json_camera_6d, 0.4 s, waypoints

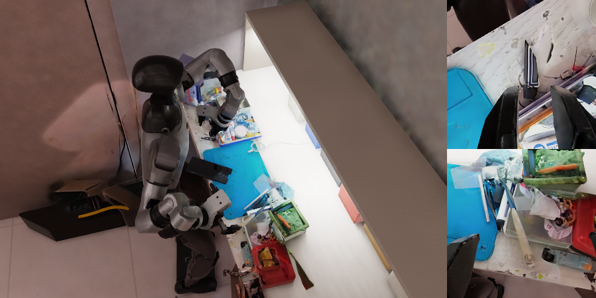R 23 191 1179, 72 7 70, 46 70 -55, 81. L -42 -62 1510, -38 41 83, 27 -81 52, 21. Camera 1196, 0 -62 -78
{"right": {"position": [0.023, 0.191, 1.179], "rotation": [0.526, -0.711, -0.467, 0.460, 0.700, -0.547], "gripper": 0.081}, "left": {"position": [-0.042, -0.062, 1.510], "rotation": [-0.886, -0.417, -0.201, 0.265, -0.813, 0.518], "gripper": 0.021}}

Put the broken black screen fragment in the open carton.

{"right": {"position": [0.023, 0.191, 1.179], "rotation": [0.526, -0.710, -0.467, 0.460, 0.700, -0.547], "gripper": 0.081}, "left": {"position": [-0.061, -0.046, 1.542], "rotation": [-0.886, -0.416, -0.205, 0.263, -0.814, 0.518], "gripper": 0.022}}
